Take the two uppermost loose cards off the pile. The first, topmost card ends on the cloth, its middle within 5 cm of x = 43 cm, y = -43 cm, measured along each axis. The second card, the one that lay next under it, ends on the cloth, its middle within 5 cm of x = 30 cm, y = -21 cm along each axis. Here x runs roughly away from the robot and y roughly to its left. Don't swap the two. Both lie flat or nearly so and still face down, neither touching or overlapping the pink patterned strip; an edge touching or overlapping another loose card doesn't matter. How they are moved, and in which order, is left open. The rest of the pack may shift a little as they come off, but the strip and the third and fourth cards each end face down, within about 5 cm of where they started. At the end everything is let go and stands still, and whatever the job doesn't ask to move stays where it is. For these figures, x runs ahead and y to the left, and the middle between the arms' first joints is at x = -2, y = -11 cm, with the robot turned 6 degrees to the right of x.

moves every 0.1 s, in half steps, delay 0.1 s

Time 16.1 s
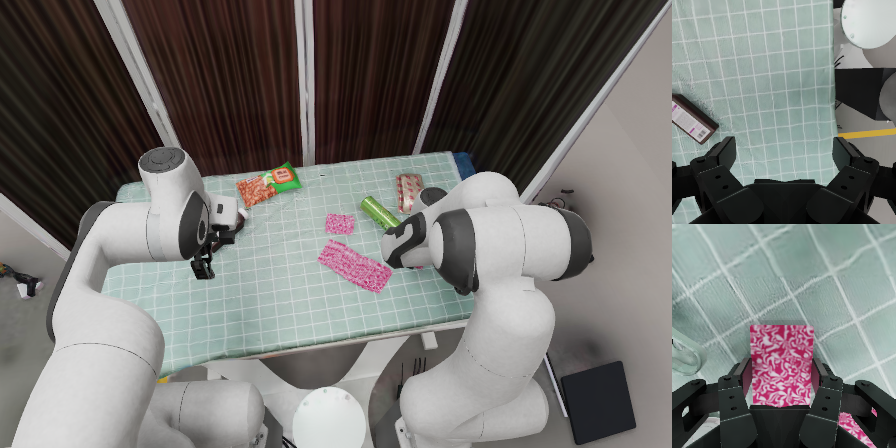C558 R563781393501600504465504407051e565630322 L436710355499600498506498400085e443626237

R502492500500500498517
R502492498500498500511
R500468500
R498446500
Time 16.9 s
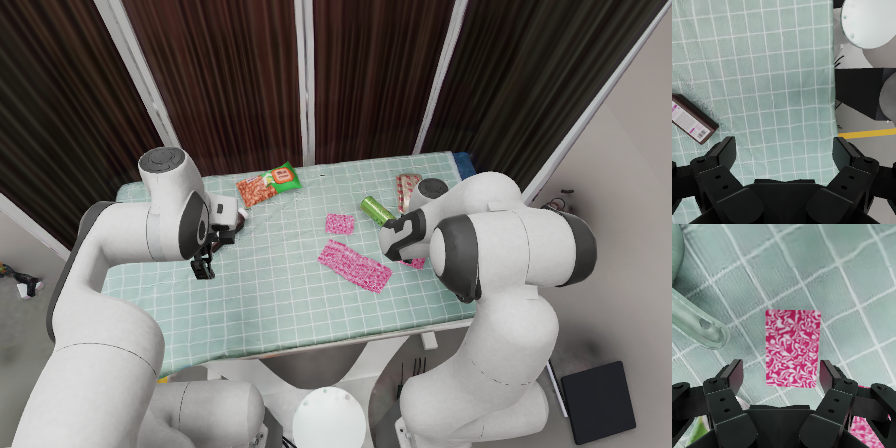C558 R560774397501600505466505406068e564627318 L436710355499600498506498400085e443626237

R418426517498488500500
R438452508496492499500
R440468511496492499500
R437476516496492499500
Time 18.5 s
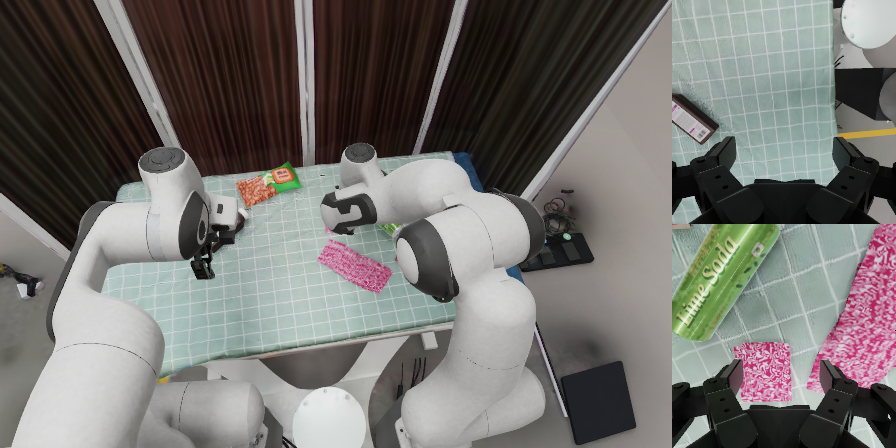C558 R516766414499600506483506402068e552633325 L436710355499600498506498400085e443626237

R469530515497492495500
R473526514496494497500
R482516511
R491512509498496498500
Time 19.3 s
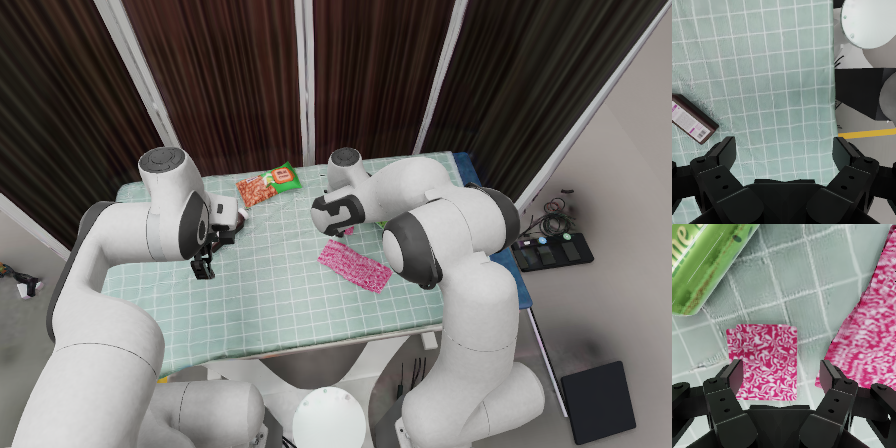C558 R510775417500600504487504401068e549640332 L436710355499600498506498400085e443626237

R497508506502496500500
R497506506
R499500506
R501494504
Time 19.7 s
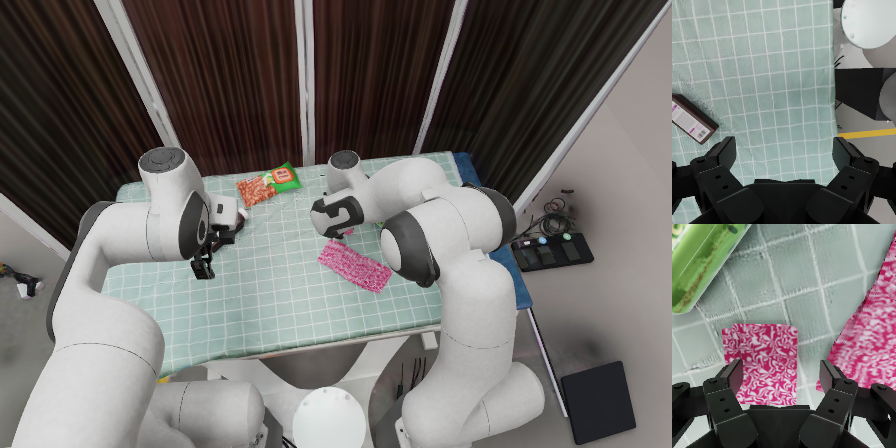C558 R510778417500600504488504401068e548641334 L436710355499600498506498400085e443626237

R501490504
R501488504
R501486504
R501486504
R501488504
R502488502
R502488502
R502488502
R502488502
R502488502
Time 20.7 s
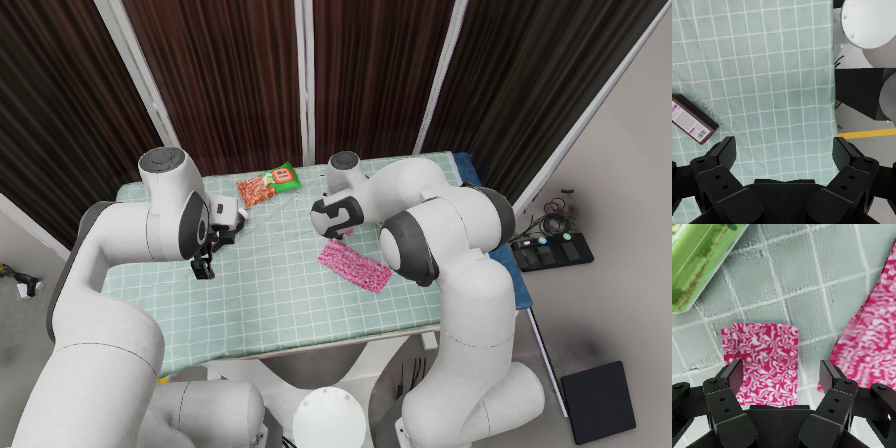C558 R509778417500600504488504401068e548642334 L436710355499600498506498400085e443626237

R502488502
R502490500
R502490498
R503492496
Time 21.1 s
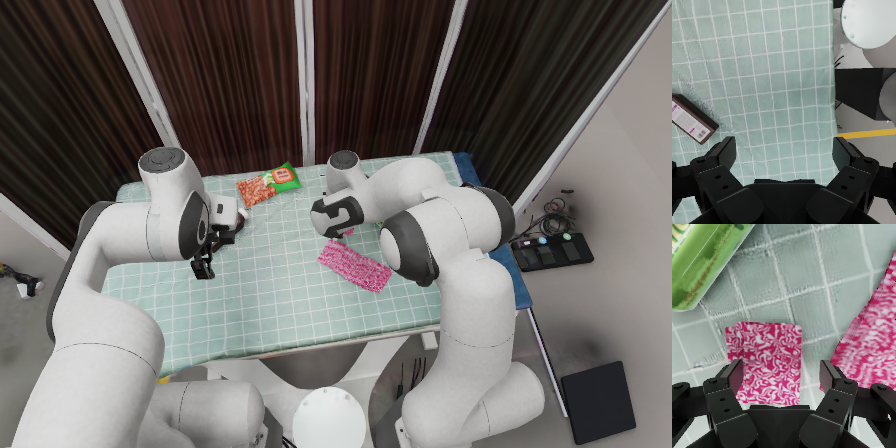C558 R509778418500600504489504401068e548642334 L436710355499600498506498400085e443626237

R503492496
R503492496
R503492496
R503492496
R503494494
R503494494
R503494494
R505494495
R505494495
R505496495
R503496492
R503498492
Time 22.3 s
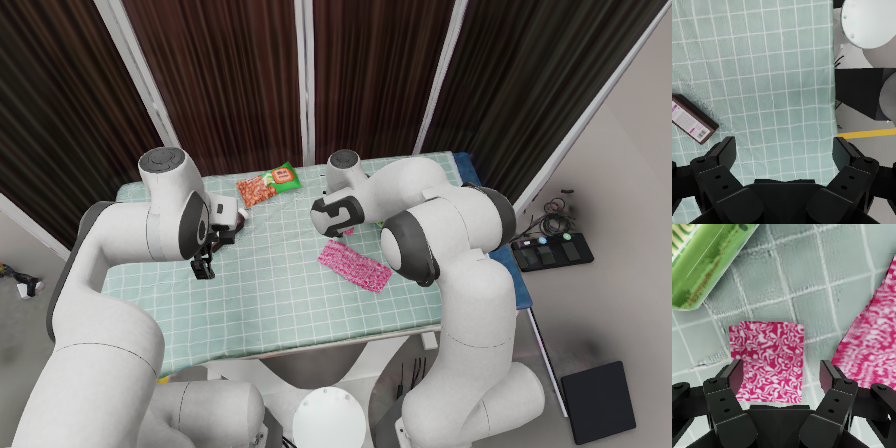C558 R509777419500600505489505401068e548642334 L436710355499600498506498400085e443626237

R503498492
R503498492
R503498492
R503504496
R502510498496500499500
R502514500
R499520504494500499500
R497522504
R495524507
R494526511
R494526511
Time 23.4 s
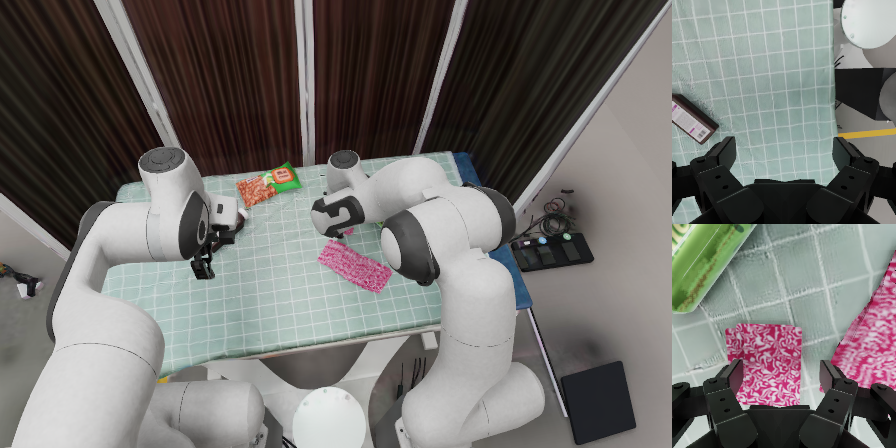C558 R510778418500600504489504401068e548642334 L436710355499600498506498400085e443626237

R494524513
R494520511
R496518512
R496514510
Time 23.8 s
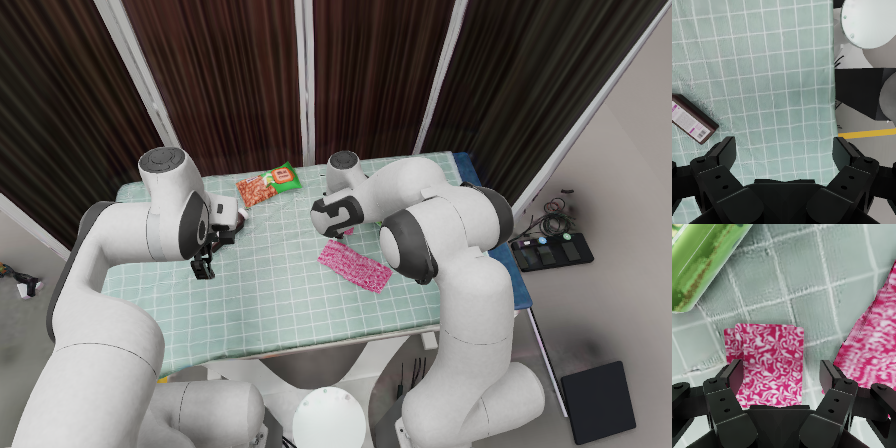C558 R509780418500600503489503401068e548643336 L436710355499600498506498400085e443626237

R496514510
R496514510
R496514510
R497514508
R497514508
R497514508
R497512506
R497510506
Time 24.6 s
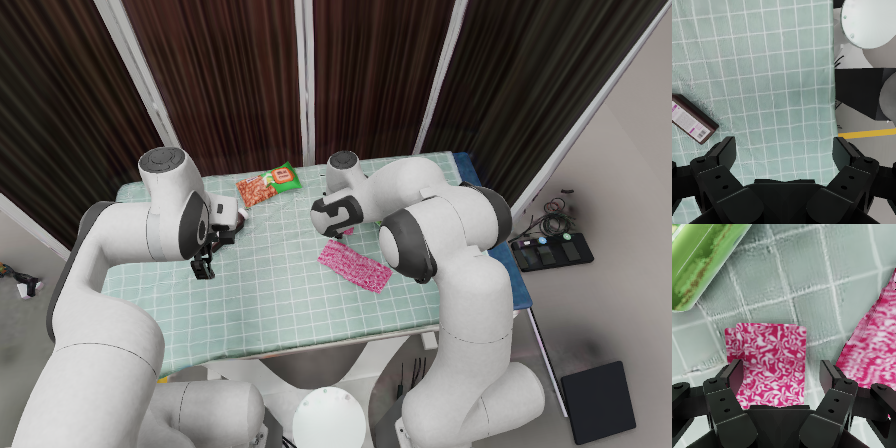C558 R509780419500600503489503401068e548644336 L436710355499600498506498400085e443626237

R497508506
R497508506
R497508504
R499508504
R499508504
R499508504
R499508504
R497508504
R497508504
R497506504
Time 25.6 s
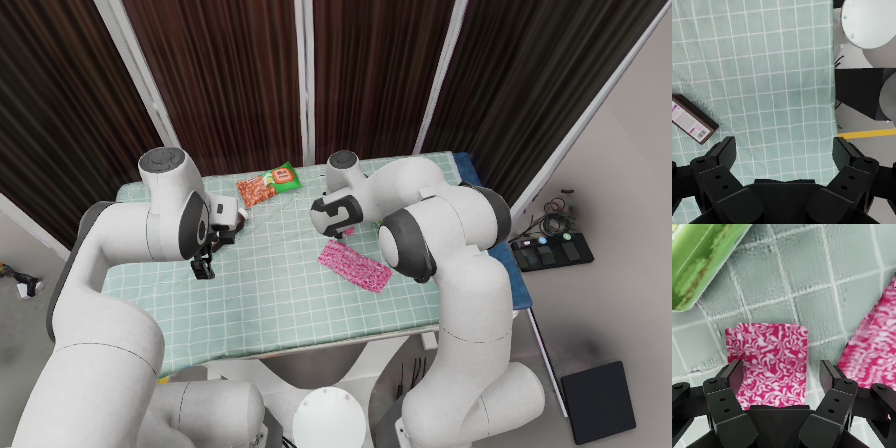C558 R509781419500600503489503401068e548644336 L436710355499600498506498400085e443626237

R498504502
hold
hold
R500502500498500500492
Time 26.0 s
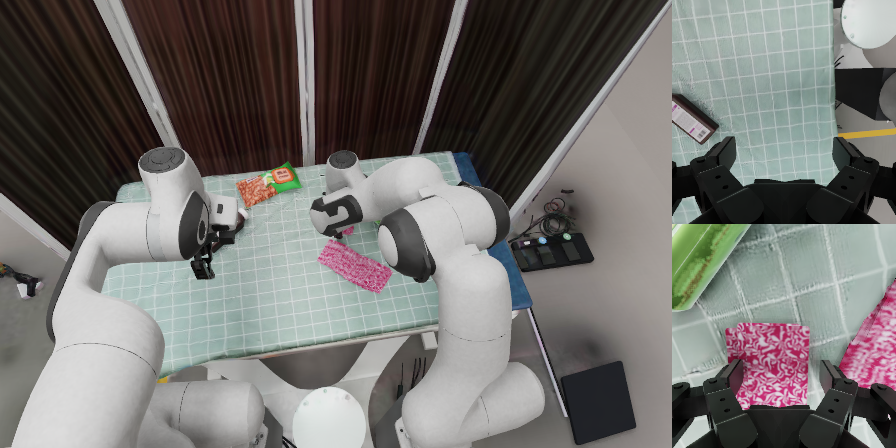C558 R509781420500600503489503401068e548645337 L436710355499600498506498400085e443626237

R500502500498500500492
R498502502498500500485
R498502502500500502492
R498502502500500502493
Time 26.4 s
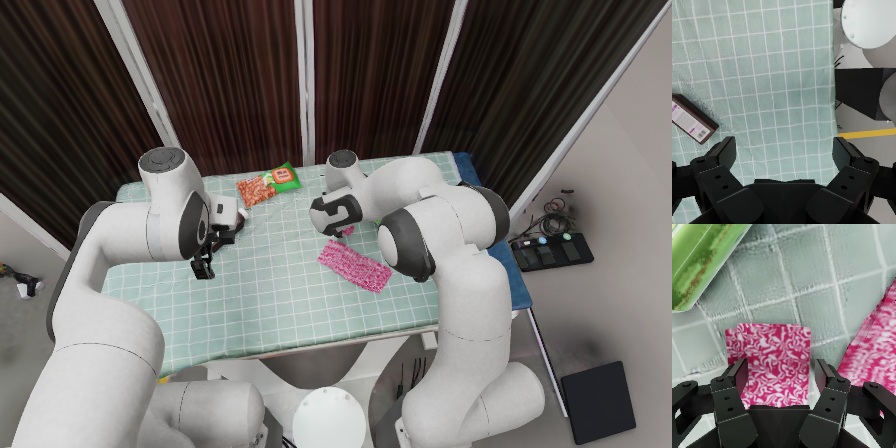C558 R509781420501600502488502401057e548645337 L436710355499600498506498400085e443626237

hold
R499504496
R498504498
R498504498
R498504498
R499504496
R499504496
R498504498
R499488496
R499474496
R499454492
R500434488
R502424476
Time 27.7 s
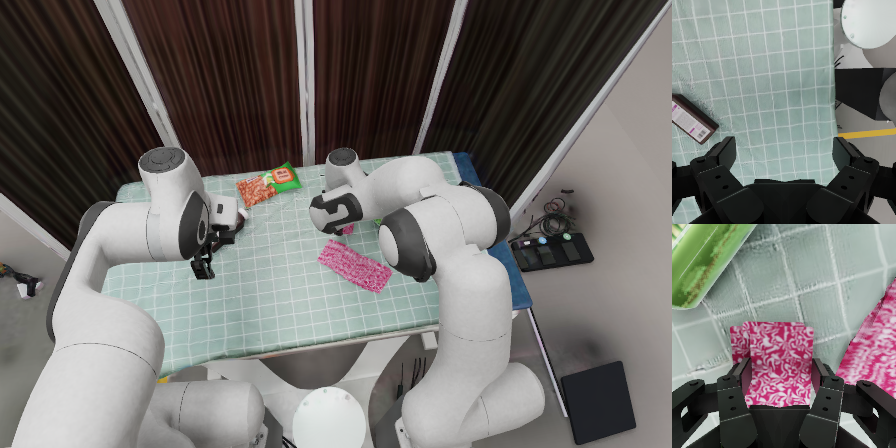C558 R509780420501600502488502401053e548645337 L436710355499600498506498400085e443626237

R503422466
R506442464
R508464465
R507482469
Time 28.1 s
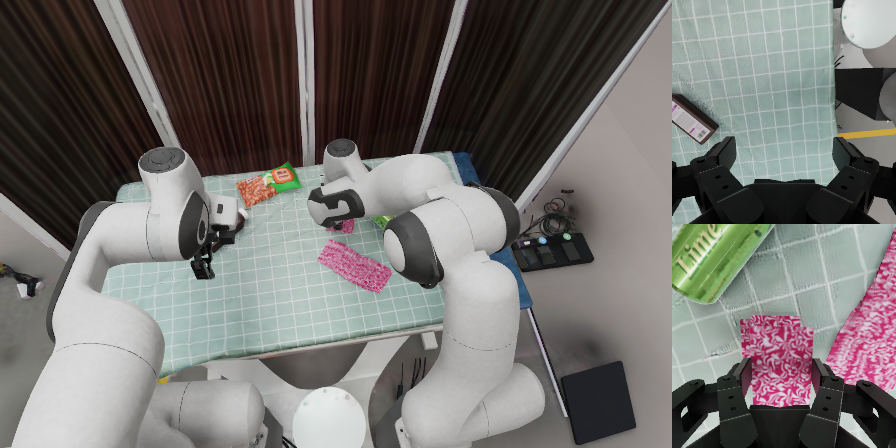C558 R508771420501600503489503401053e549640333 L436710355499600498506498400085e443626237

R506490475
R503492478
R501490480
R501490482
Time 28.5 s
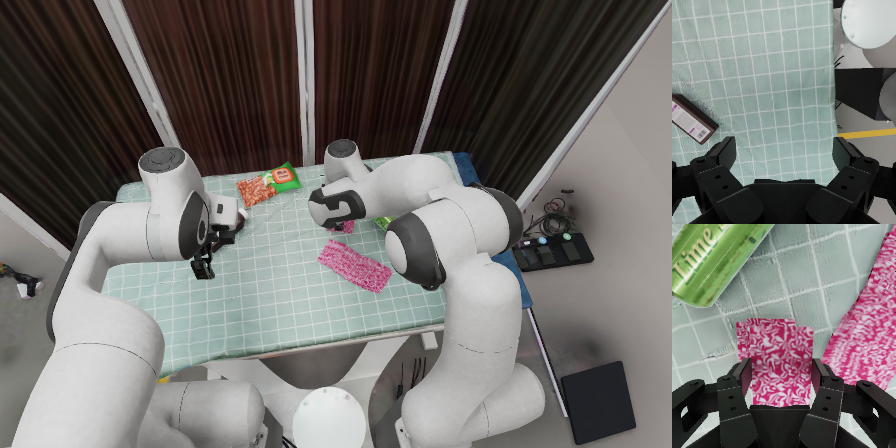C558 R509770419502600502489502401053e550639331 L436710355499600498506498400085e443626237

R501490482
R501490482
R501488482
R501488482
R501488484
R500488486
R500490488
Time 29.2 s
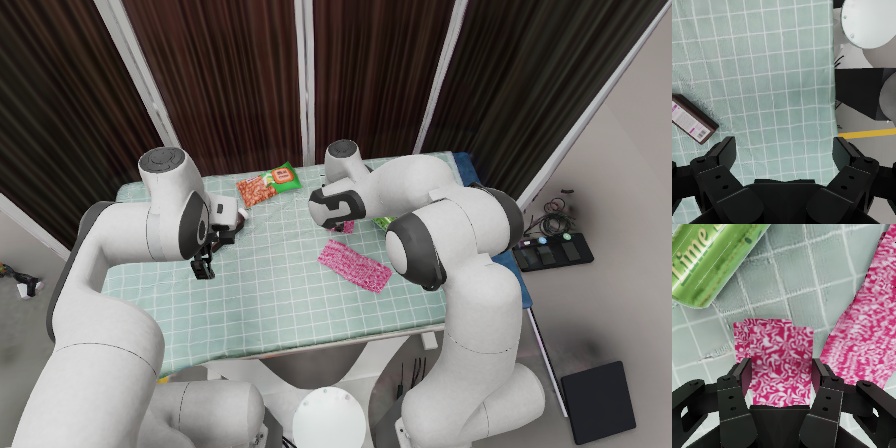C558 R509770418501600502489502401053e550639331 L436710355499600498506498400085e443626237

R502490490
R501492494
R501496496
hold
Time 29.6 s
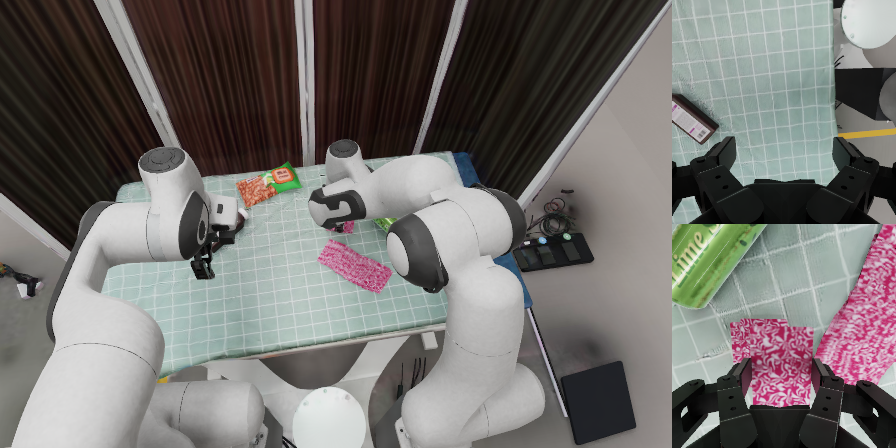C558 R509769417500600501489502401053e550638330 L436710355499600498506498400085e443626237

hold
hold
R502484478500504500481
R505466458502508500481
R509462433502510500481
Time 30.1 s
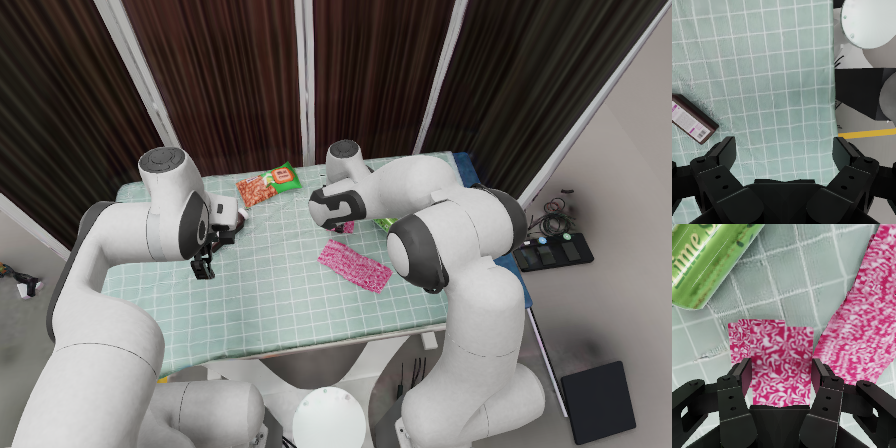C558 R509769415500600501488501401052e550636329 L436710355499600498506498400085e443626237

R510462412502512500483
R511468409502514500483
R509478404502514498483
R510486402504514499490
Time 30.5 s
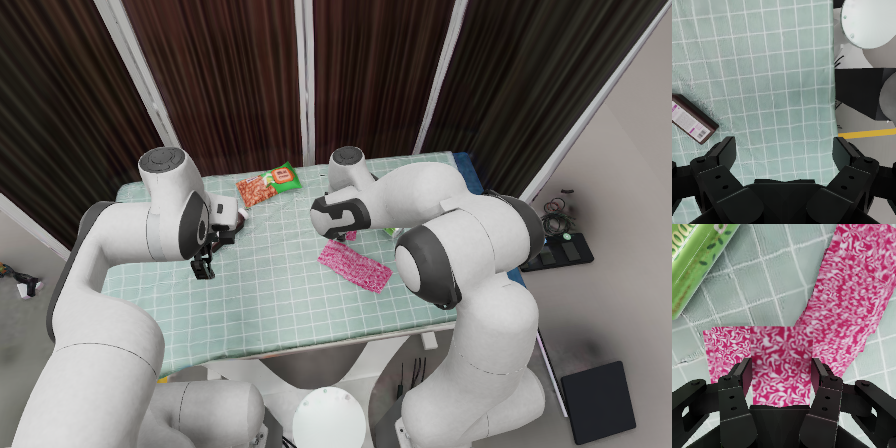C558 R511764404500600500485500401051e552630320 L436710355499600498506498400085e443626237

R508490400504514501490
R505492428504512501490
R505494428504512501490
R506496426504512501490
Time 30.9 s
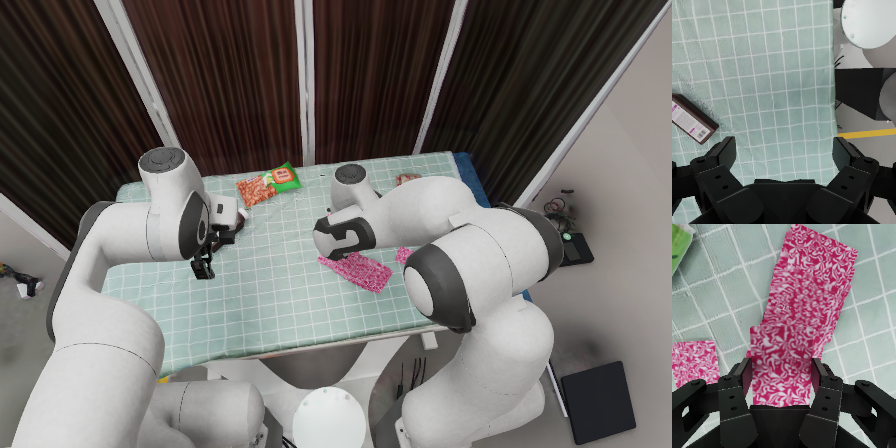C558 R513763391501600500481500402051e553625311 L436710355499600498506498400085e443626237

R504498414504514501490
R501498433504512501490
R501502431504512501490
R501508429504512501490
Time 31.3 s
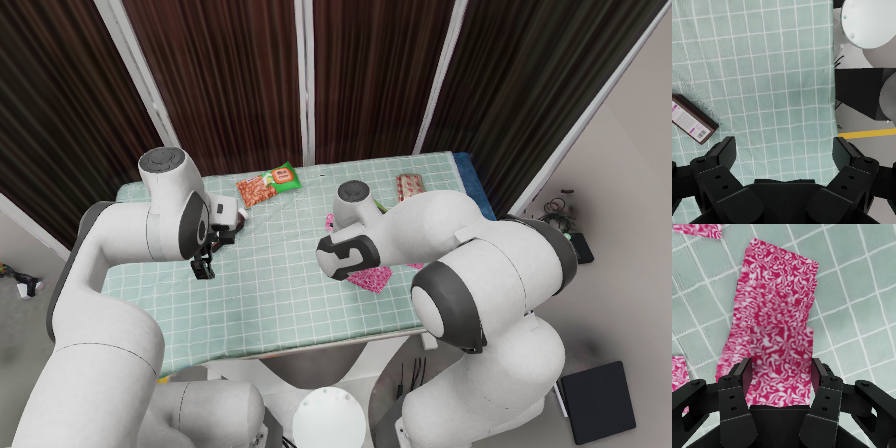C558 R515764379501600500477500403051e554623305 L436710355499600498506498400085e443626237

R503516419504512501490
R500512437504510501490
R500522439504512501490
R497530445504512501490
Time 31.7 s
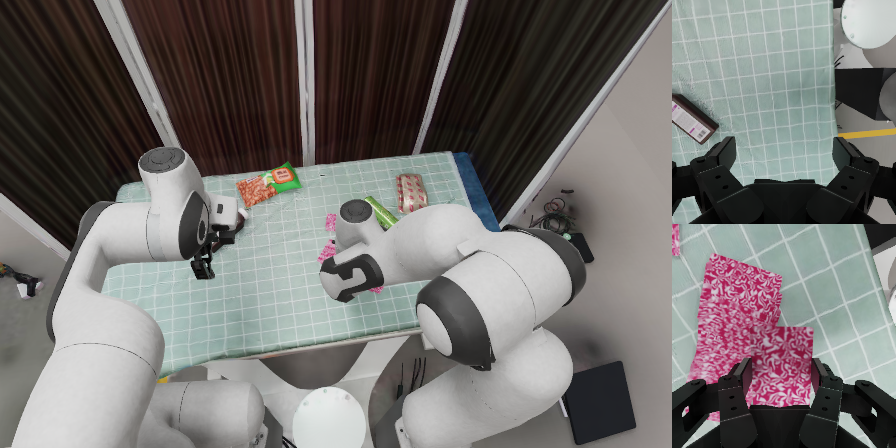C558 R516767369501600500473500404051e555621300 L436710355499600498506498400085e443626237

R496536447504512501490
R494528461504510501490
R492530474504510501490
R490532486504508501490
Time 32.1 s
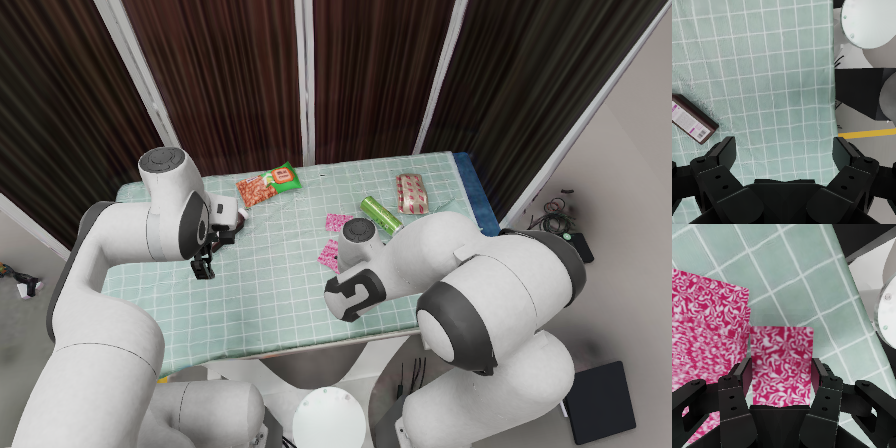C558 R517771360501600500469500405051e555621299 L436710355499600498506498400085e443626237

R489534492504508501490
R487538494502506500490
R486538496
R488536500
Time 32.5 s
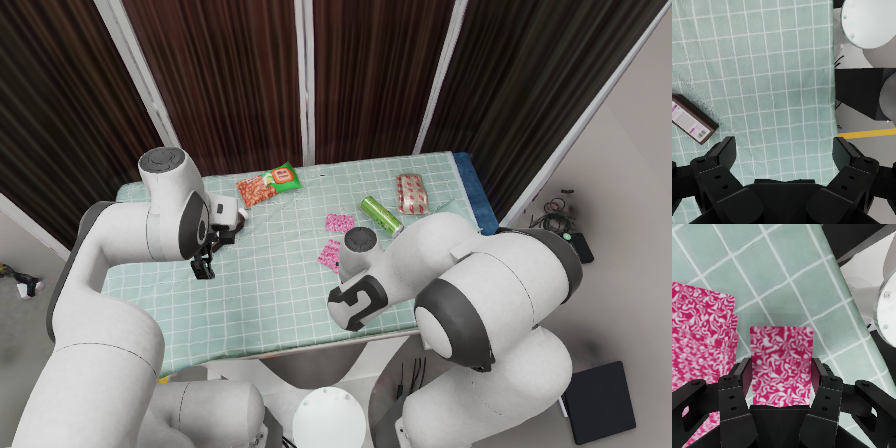C558 R518774358501600501466501406051e554621300 L436710355499600498506498400085e443626237

R487534504502504500490
R489532506
R487532506
R487528506
